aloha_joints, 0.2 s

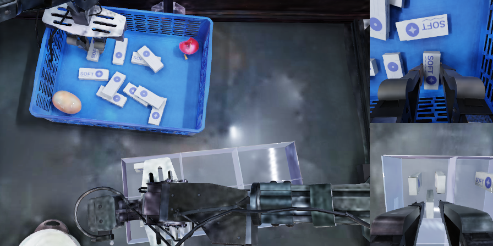R joints -2 26 -2 1 58 -9, 10 17 62, -1 12 -99, 99 12 0, 17. L joints 49 32 -2 0 60 -31, 346 159 17, -1 0 -100, 18 98 0, 19. Camera 1 0 729, 24 -4 -97, -1 -100 4
[0.863, 0.557, -0.031, -0.006, 1.040, -0.541, 0.31, -0.035, 0.447, -0.038, 0.016, 1.019, -0.149, 0.28]

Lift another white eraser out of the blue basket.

[0.864, 0.524, -0.060, -0.009, 1.084, -0.538, 0.00, -0.037, 0.413, -0.062, 0.019, 1.048, -0.150, 0.28]
